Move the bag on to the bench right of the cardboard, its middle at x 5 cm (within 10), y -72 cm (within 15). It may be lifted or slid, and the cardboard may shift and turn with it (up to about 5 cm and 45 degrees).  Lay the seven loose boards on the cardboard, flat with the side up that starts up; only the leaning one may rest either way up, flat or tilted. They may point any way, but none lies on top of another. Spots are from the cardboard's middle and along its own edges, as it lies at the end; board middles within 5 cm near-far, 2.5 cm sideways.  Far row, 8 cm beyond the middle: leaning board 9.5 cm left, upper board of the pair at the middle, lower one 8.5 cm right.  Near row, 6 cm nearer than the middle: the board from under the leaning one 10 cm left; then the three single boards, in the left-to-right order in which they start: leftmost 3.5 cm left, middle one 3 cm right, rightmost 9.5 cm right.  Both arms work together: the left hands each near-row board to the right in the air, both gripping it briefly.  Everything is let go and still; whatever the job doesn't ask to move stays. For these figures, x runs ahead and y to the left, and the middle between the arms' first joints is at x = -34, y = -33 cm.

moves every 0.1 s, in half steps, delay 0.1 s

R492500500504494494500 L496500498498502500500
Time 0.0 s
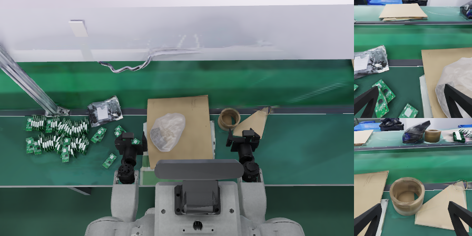C568 R568799355500534594600504499089e562790195 L449804354504539592600500496090e448789195

R484498502508488490500 L498500496
R474500502514478484500 L494502494494504500500
R468504499516474480500 L492500494492504500500
R468504499516472478500 L488500492492506500500
R468504499516472478500 L486498490492508500500
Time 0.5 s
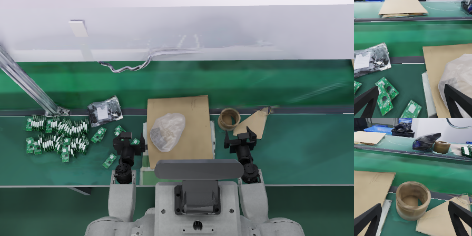C568 R562799355488524596598489515089e572789194 L446804353506543590600501494090e444789196

R468502501518470476500 L482500488490508502500
R468504501518470476500 L482502488488508502500
R468502503518472478500 L484502488488508500500
R468502503516472478500 L484500488490508500500
R466498507518470478500 L482500488490508500500
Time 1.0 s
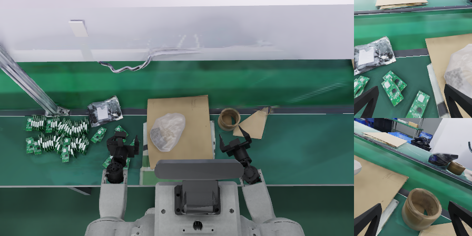C568 R554801354467515593587466536089e588786196 L440804351509551585599502488090e436788196

R468498509520470478500 L482502486488508502500
R470500510520472478500 L482502488488508502500
R466500507518472478500 L486500488490508500500
R466500507518472478500 L484500488490508500500
R468500509518472478500 L482502486488506500500e448486501
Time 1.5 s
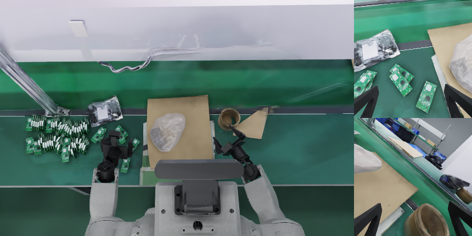C568 R545803354447510584567444549089e600785203 L434805348513559580598503482090e427787197

R470500512518472478500 L482502486488508502500e442484503
R468500511520470478500 L480502488490508504500
R468500513520470478500 L480502488490508502500
R468500513518472478500 L484502486488508500500
R470500514520472478500 L484502486488508500500e444478503
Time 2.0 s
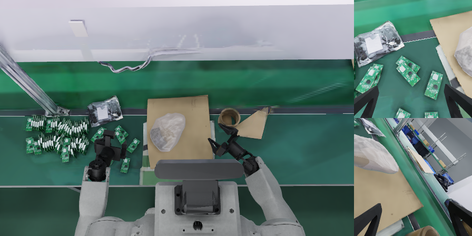C568 R537805355429511570541426553089e608785214 L428805345516567573597502477090e415783198

R468500513520472478500 L480502488488506502500e438474505
R470502516518472478500 L480504486488508502500
R468500515518472478500 L478504486488508502500
R468500515520472478500 L482504486488508500500
R470502516520472478500 L484504486488506500500
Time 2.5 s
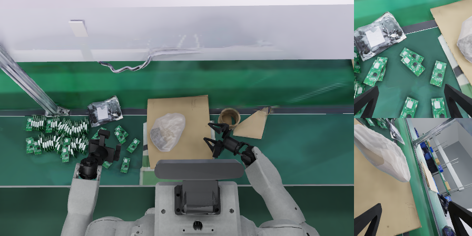C568 R529808356417516553512412547089e613785226 L423804342518573566596502471090e403778199

R468502515518470478500 L488504488490506500500e446468505
R470502518518470478500 L490506488492504500500e444464503
R470500522520472478500 L488506490494504502500
R470502522520472478500e519488576 L492506492494504502500
R468504517518472480500e525482580 L500506494
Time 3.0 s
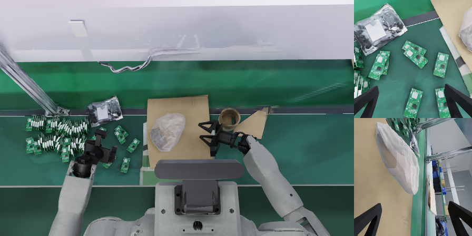C568 R521812358410528534484407533089e615784240 L419804341519577561595502468090e392772201

R474500520518472480500 L504504494e470478502
R490494524514484486500 L504504496e466474501
R488492520512488490500e517482552 L502504496
R482498510510486490500e523476552 L504504496
R486508506508484488500 L508506496e478482502
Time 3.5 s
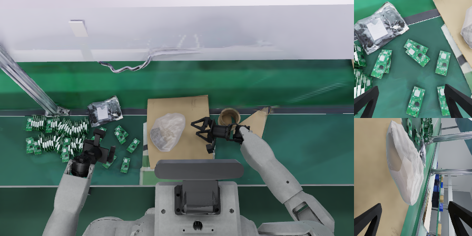C568 R515815358409536521467407519089e619781253 L419804340519578560595502468090e387768202

R496494522510488490500 L506504498e466472503
R494488518506492496500e517478540
R486494508506492496500e521474542
R490500508508490492500 Le470472506
R498496518508492492500 Le458464509
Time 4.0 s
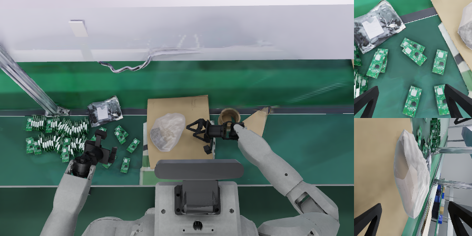C568 R513816359410542515460409510089e622777261 L420804340520577560595500468090e384765202

R496490514504496496500e508486528
R494490506e510488520
R496494504
R500490508
R498492504
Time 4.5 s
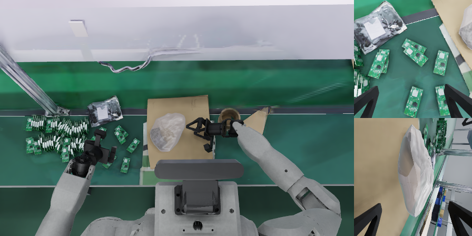C568 R513816360411544514457410508089e624775265 L419804340520578560594501467090e380762203

R496492504
R498494504
R498494504
R498496502
hold
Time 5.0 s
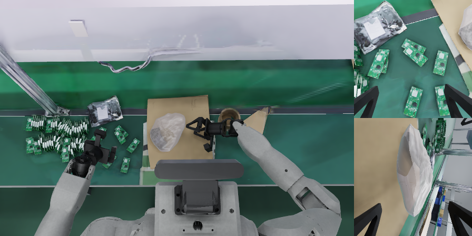C568 R513816361411544514457410508089e624775265 L419804340520578560594501467090e379761204

hold
hold
R498498492500508500500 L486510512500506502460
R496496482500516500500 L470522522500510502460
R482500470500522502500 L453530533498514504473
R475518460496524500500 L447530539498516506494e425434563
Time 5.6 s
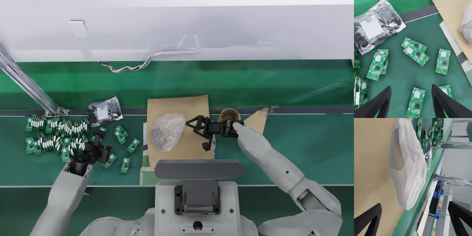C568 R512812362413542525459409510089e623776263 L415809342523579557592500462045e374756208

R462528471496514500500e486516476 L447526543500518508500e423428571
R452524487e474520502 L445528545500520508500e431432573
R456516509 L443530547498522508500e443442575
R466508523 L437528549500518508500
R478506514 L461508537502510506500
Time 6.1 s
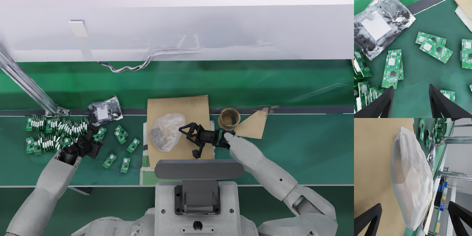C568 R503818359414542530460409514089e620779259 L404818351528581552585504448048e362745221

R484510506 L474508528502508504500
R484512500 L482518520500508502500
R486514500 L484522518498508500500
R488508502 L474510524502504502500
R488506502 L488504520
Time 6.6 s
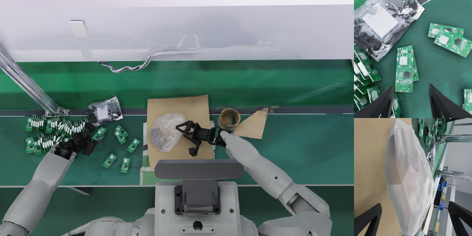C568 R500819360414542530460409515089e616781261 L399823355530582550582504443048e359743227

R490508502 L496508510
R490508500 L502512504
R490508500 L502514502
R490508500 L500514504
R490508500 L500510506
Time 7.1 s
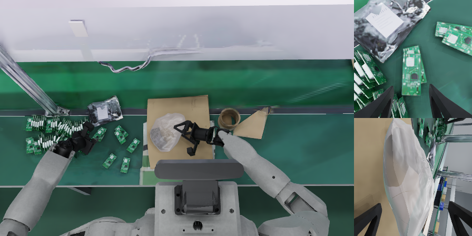C568 R499820361415542530460409515089e615782262 L398826356530581550582506443048e360744229

R492506500 L500506506
R494504498 L502502504
R498504498 L504498504
R498504498 L504498502
R498504498 L502498502
R498504498
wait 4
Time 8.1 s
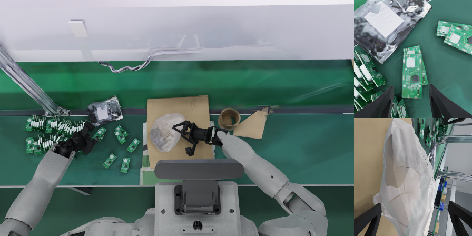C568 R498821361414543530460409515089e614782262 L398827357530581551582506443048e360746230

hold
R500500500500502500460 L500510502500502502500
R500500500500502500460 L498520504
R500500498500500500460 L498526504
R500500498500500500460 L498526502
R500500498500500500461 L500518500
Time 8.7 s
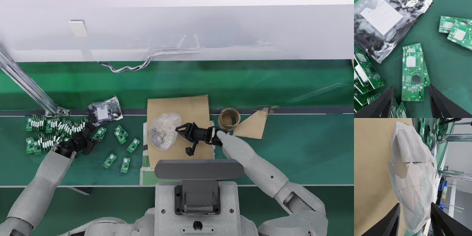C568 R498821362415542531460409515024e614782262 L397831357530581550581507442048e361747230

R500500498498500500476 L500512500
R502502500498500500489 L500506502
R502502500500500500489 L498504500
R500500500500500500489 L500504498498500500470
L500504498498500500470
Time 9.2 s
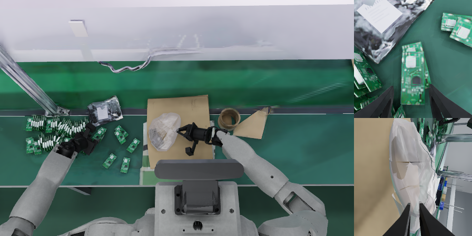C568 R497821361415542530460409515011e614782262 L398832358530581551581506442036e362749231

L500502498500500500483
L498500500500500500488
L498502498500500500488
L500500500500500500488
R504484496
R508468494
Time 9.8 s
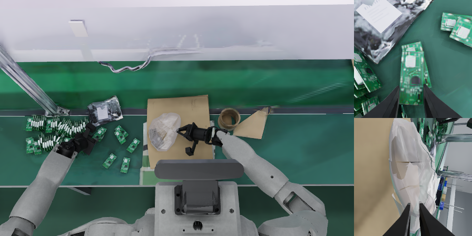C568 R497821361415543530460410515011e615782262 L398833358530581550581506442032e362748231

R512444488 L502476500
R518426488 L504452500
R514434488 L514444502
R510448490 L526444506
R504474494 L522470502
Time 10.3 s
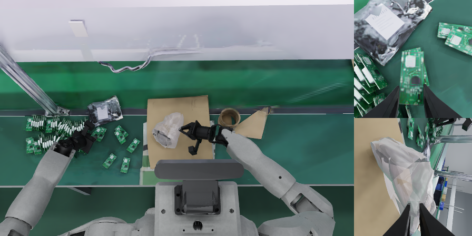C568 R501808359415544530459410515011e619779261 L399824359529581551581507442032e360745230

R500486496 L514490498
R498494498
R498494498 L498502498
R498494498
R498494500
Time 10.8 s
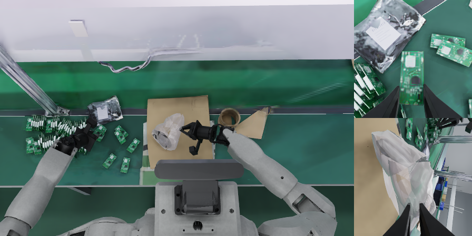C568 R501807358415544530459410515011e620778261 L402821359530581551581507441032e360745231

R498494500
R500496500
hold
hold
hold
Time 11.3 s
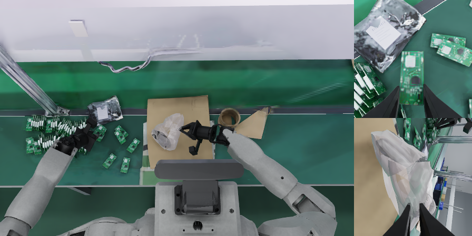C568 R501806358415543530460410515011e622778259 L401821359530581551581506442032e360745231

hold
R524500484500508500490 L526500506
R549500467500516500490 L552500513
R557506455500516498490 L560498517
R559518449498516496490 L566486527
R559510451498520498490 L566490527502502498490
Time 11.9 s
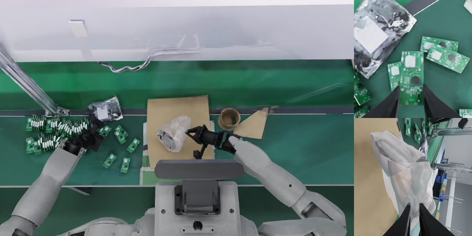C568 R510806352419543540462410519011e629774251 L410824359530582549581505442032e363751233

R561504451498520500490 L570488531
R565510449498518498490 L576488529
R569514451498520498490 L576490527504502498490
R569510453498520498490 L576490527e523532534
R567510453498518498490 L576488527e521528538
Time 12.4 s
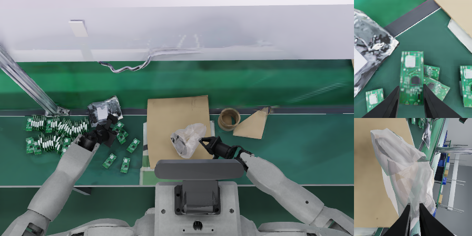C568 R526805343428542555467409525011e640764236 L427824364530582549581505442032e370760239

R569510455498518498490 L574486529502504498490
R571510459498520498490 L572484531
R571512461498520498490 L572486531
R571512461498518498490 L574490527
R571512463496518498490 L578494521e531528541
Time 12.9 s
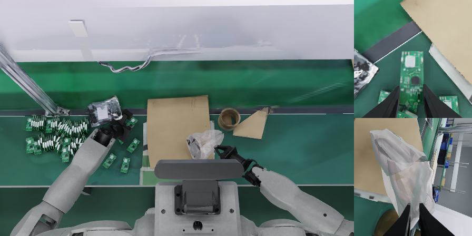C568 R543805335438541567473409530011e649750226 L443824369531582549580505440031e377767247

R573512467496518496490e532436471 L578492525502502498490e527522544
R573510469498518498490e528436474 L572488529
R575512469498520498490 L565484535504502498490
R575516467496520498490 L574486529
R577516469496518498490 L576496523
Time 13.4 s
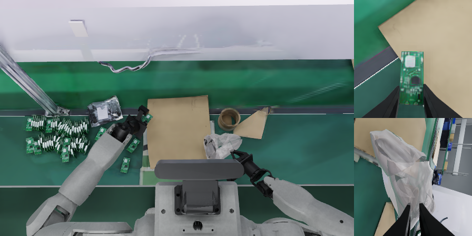C568 R561806330452542577478409535011e657734221 L461823374533581549579504439031e385774255

R574512475498516498490 L576496523e533516547
R574514473496516498490 L576494523502502498490e529510550
R574516473496518496490 L570486529
R576516473496518496490e531410563 L561482539
R576516471496518498490e529402582 L574488529502502498490
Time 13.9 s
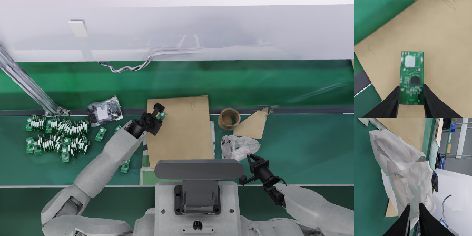C568 R578806326465541584485409538011e663718226 L477823378533581549579505439031e394779265

R584514477498518496490e524400596 L582494519e537508549
R592516483500518496490e517418578 L576500521e531502551
R596522488500520496490e509440556 L566496529504502498490
R582534505502514494490e502492506 L547506533
R556554499502506496490e493538466 L544520521
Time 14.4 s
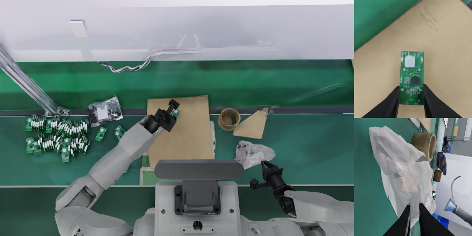C568 R594810324476541588489409540011e666707235 L493825382535580548578504438031e403782273

R534568489e489558448 L530538508e510494526
R520556490 L520544502e498488526
R502528494500500502540 L502528506
R500506506502500500540 L488504522
R504500508500500498540 L490504514502500502516
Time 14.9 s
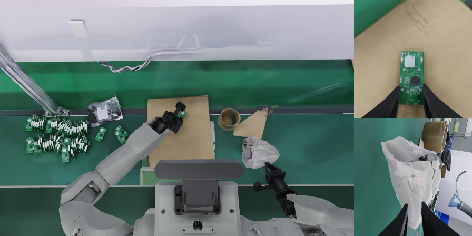C568 R598821321478543588491410542038e665713229 L499834382536580547577503437031e405781277

R502500504500500500540 L498502506500500502516e494492510
R502500502500500500533 L496498508502500500513
R502502502500498498519 L498494506
R502502502500500498505 L498494504
L500496502
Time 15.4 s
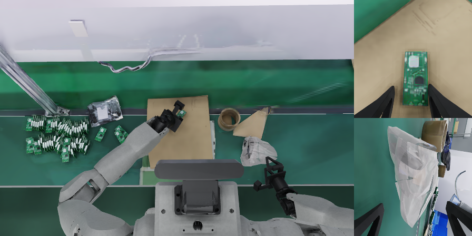C568 R598820321478542588490409541084e665713229 L498834383535580548578504437046e404780278

hold
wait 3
R504490478 L498474500
R511480456 L496450500
R513474434 L478440496500498502500
R511476424494496500500 L462438497e452468507
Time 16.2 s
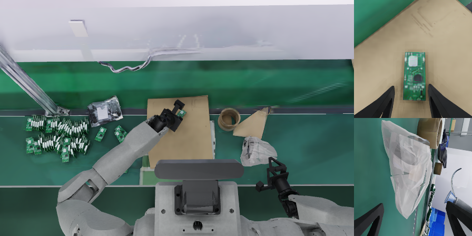C568 R601816317479540589490408539084e666706235 L497827383535580548578504437046e401778278

R505464430492496506500 L440466489500494502500e434458499
R497450442490498512500e501412548 L422488487500494502500
R483432466488498522500e497408540 L422496493502492502500
R472412482485502532500e493396534 L428506483498494502500
R470410494487502534500e492400530 L452510481e452464493
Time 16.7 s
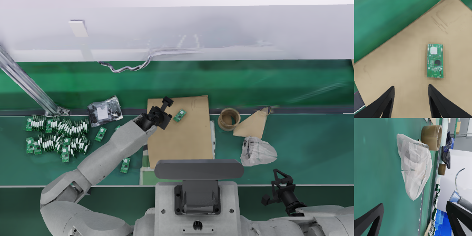C568 R600810304475546585497412547084e666690246 L481821382532580551581505441046e389771276

R474406500487502532500e490396530 L452506483498496502500e448458495
R476412502488504530500e488402522 L438498487500494502500
R482436504492502522500e490432504 L418488497504492502500
R488460508498500512500e496464492 L412498489502492502500
R494484510 L422510477498494502500
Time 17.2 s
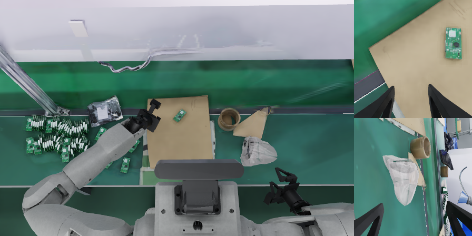C568 R596796304468547582512416553084e665676249 L466820379529580553583506445046e378762272

R496496506 L428514473496494502500e450452475
R496502496 L428506477498494500500e450448477
R498500496e502504478 L426500485500494502500
R498500496e502506472 L420494493502492504500
R496496506 L426500485500494502500
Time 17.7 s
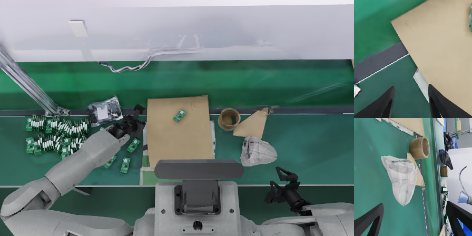C568 R597798302469549581512417555084e665675247 L449822375526581553586506449046e367752265

R496492512 L428506477498494500500
L426510475498494502500
R500506490 L424508477498494502500
R500504494e502504476 L426502481498494502500
Re502504474 L424502481498492502500
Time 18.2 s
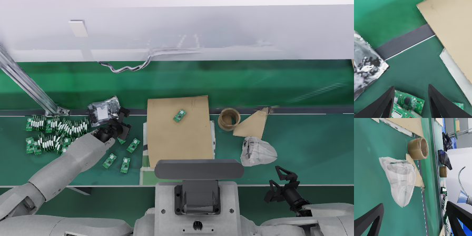C568 R597797303468548582512417554084e665676245 L433822370524581554588506453046e359741259

R500494508 L424504481500494502500
R496494510 L426506479498494500500
L424504479498494502500
R500506492 L424502483500492502500
R500502496 L424504483500492502500
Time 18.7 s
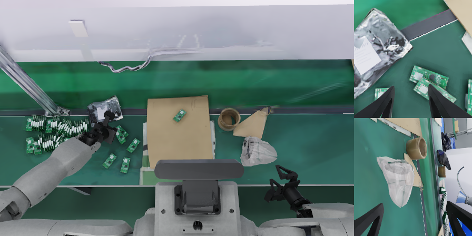C568 R596796304468547583513416552084e665676242 L417821366521580555590506457046e354731254

Re500504478 L450506485
Re500504476 L460508487
R500498506 L466508489498498500500
R498496508 L462510489498496500500
L464510491
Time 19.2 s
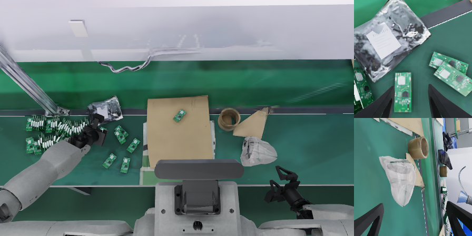C568 R596795305468546583513415552084e666677239 L407823364520581556591506459046e351725252

R502506492 L478516494
R502502494 L494520494
R500502498 L498520496
Re500504482 L502520496
Re500504482 L500522496
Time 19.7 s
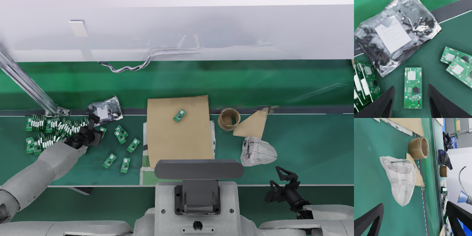C568 R597796303468547582512416553084e666677239 L404825364519581556592506460046e351724251

R498496506 L498522496
R498496506 L500518496
L502512496
R502504494 L502506496
L500504496
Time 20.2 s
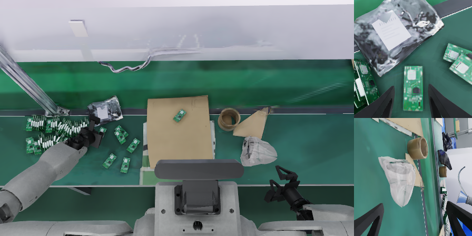C568 R596796304468547582513416553084e666677237 L404828364519581556592506461046e352726251

L500504496
L500504498
hold
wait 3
L500514500
L498528498
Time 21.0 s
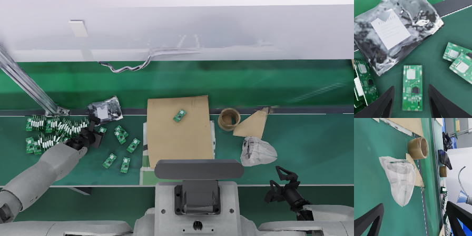C568 R597796304468547582513416553084e666677237 L403828364519581556592506460046e352727251

L500534498
L504534496
L502522500
L500514502
L500506502
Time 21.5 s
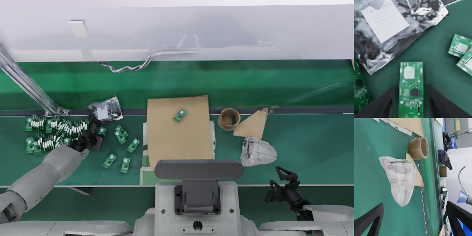C568 R597796304468547582513416553084e666677237 L404835363519581556592505460046e353731251

L498506500
L500504500500500500473
L500504500500500500473
L500502498500500500484
L498502498500500500488
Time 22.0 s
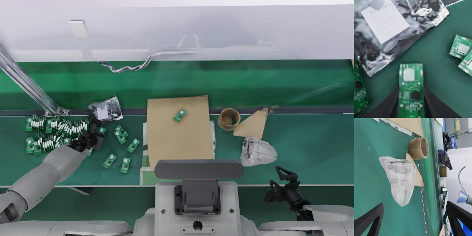C568 R597796304468547582513416553084e666677237 L403835364519580556592506461031e354732251

L500502498500500500488
L498502498498500502488
L498502498
hold
L500486500
L500470500
